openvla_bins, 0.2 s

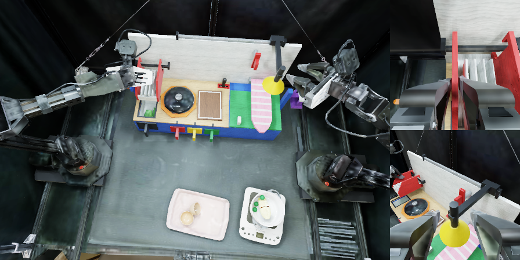R 283 -162 689, -62 -55 55, 76 -59 26, 40. L -210 -198 896, 4 -32 95, 100 8 -2, 7. Camera 990, 1 -38 -93

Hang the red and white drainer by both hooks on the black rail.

128 128 128 128 128 129 167 128 127 129 128 128 128 0
